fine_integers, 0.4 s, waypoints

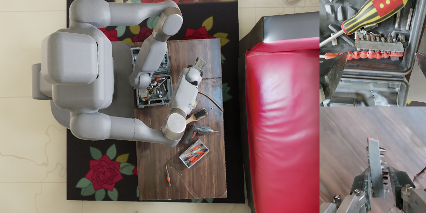R 482 69 66, 17 25 -95, 83 -56 0, 25. L 190 -26 70, 1 -5 -100, -98 -18 0, 82. Camera 327 -140 1992, -3 0 -100, 100 -1 -3
48186,6855,6649,-26210,-13921,-4138,2525,18987,-2576,7019,23890,-19897,606,8244

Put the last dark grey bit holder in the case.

45064,4570,6725,-27181,-12413,-4378,0,16055,471,9405,24298,-16852,3336,7132
